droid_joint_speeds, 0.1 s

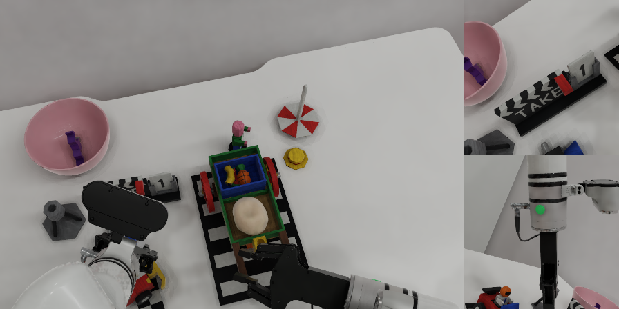R joints -3 105 -145 -66 -5 -44 -7, 267 8 155, 53 84 -11, 78 -43 45, 28. L joints -27 -97 139 107 -14 -76 -37, 354 167 98, 48 -2 -88, -50 -83 -25, 42. Camera 111 68 804, 45 -11 -89, -25 -97 0

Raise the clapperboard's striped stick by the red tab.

[0.00, 0.00, 0.00, 0.00, 0.00, 0.00, 0.00, 0.54, 0.44, -0.32, 0.21, -0.12, 1.03, 0.32, -0.60, 0.27]
